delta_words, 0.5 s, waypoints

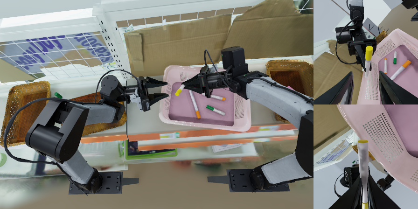R 65 609 329, -90 41 12, 24 72 -65, 12. L -17 584 297, 100 -3 6, 6 76 -65, 43. Camera 760, -7 92 38, 100 7 0

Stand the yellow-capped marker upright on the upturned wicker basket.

R left 17 up 9 near 3 tipnear 2 cw 1 tipleft 3 close 12 L right 0 open 1
